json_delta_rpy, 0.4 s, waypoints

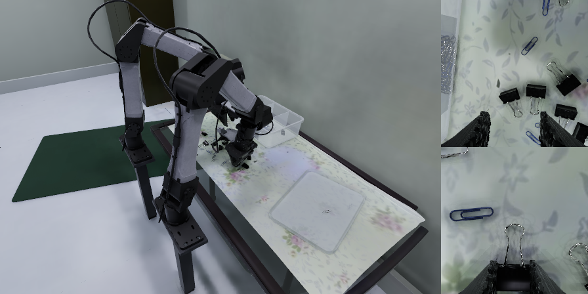R 286 -76 15, -5 24 -97, 98 22 0, 23. L 331 50 109, 25 -15 -96, -95 -23 -21, 36. Camera -153 -679 631, 42 69 -59, 85 -52 0

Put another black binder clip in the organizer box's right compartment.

{"right": {"position": {"x": 1.5, "y": -8.2, "z": 53.2}, "rotation": {"roll": -0.9, "pitch": 2.4, "yaw": 0.0}, "grip": 0.00}, "left": {"position": {"x": -107.6, "y": 38.7, "z": -39.9}, "rotation": {"roll": -5.0, "pitch": 8.6, "yaw": 0.1}}}
